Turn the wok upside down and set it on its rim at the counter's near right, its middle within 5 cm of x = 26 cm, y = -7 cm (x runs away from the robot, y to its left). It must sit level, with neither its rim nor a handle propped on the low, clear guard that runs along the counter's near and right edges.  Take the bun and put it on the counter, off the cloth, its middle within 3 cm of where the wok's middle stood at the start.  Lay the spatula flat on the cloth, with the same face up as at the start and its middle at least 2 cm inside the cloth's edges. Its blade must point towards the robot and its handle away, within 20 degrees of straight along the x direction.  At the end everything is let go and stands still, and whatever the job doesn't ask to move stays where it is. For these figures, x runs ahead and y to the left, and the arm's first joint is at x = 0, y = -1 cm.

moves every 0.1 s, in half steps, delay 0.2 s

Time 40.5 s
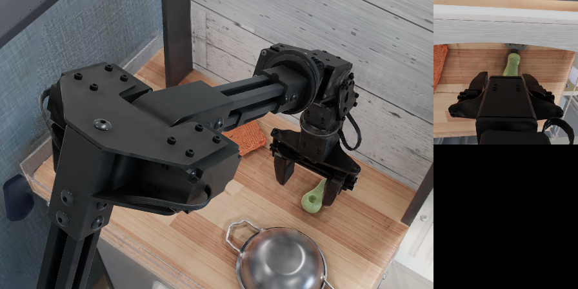C556 R521651335504599486419512557050

R518494498518522496500
R514488496512512497500
R508484495506504497500
R506482495
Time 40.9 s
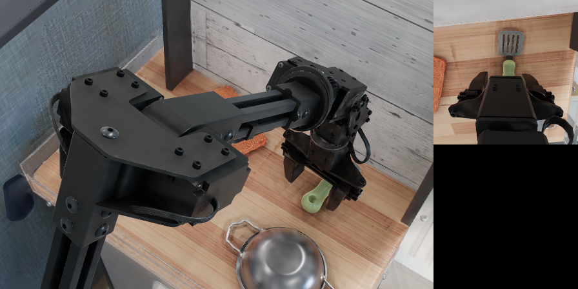C556 R522653336503600496427505568050

R504482498
R506482499
R506482497
R504486500
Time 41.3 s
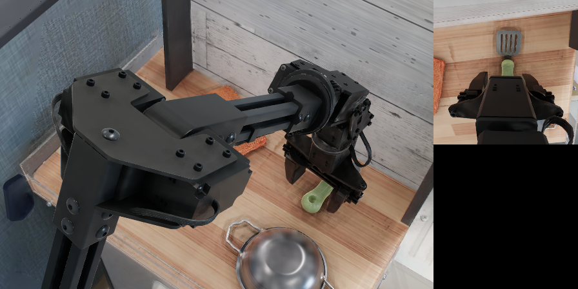C556 R523653336502600497428504569050

R504492500
hold
hold
hold
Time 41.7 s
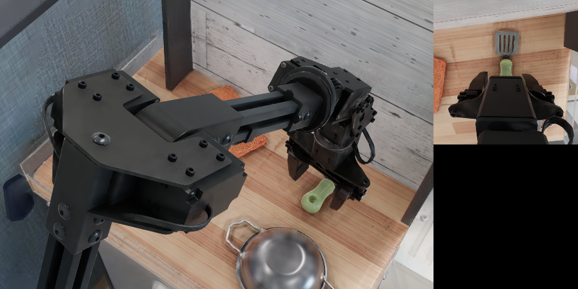C556 R523651336504600498428504570050

hold
R498512500
R498522500
R496526500
R494528499
R494524499
R494522501
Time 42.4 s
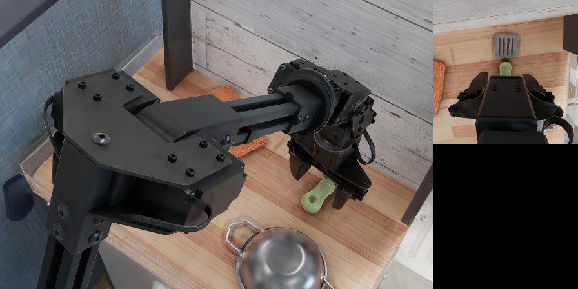C556 R524652336506600500428504570050

R494526501
R494530499
R492534497496500504500
R490534497494500505500
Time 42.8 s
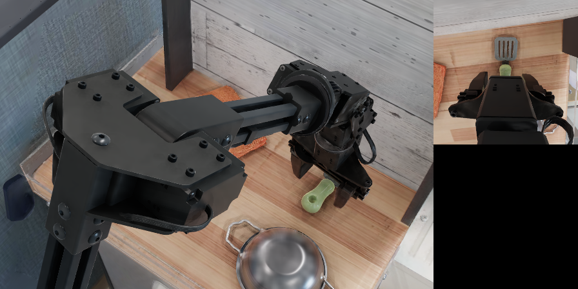C556 R525652337508600502429504570050

R489530495494500505500
R491526495494500505500
R493522495494500505500
R493522495494500505500
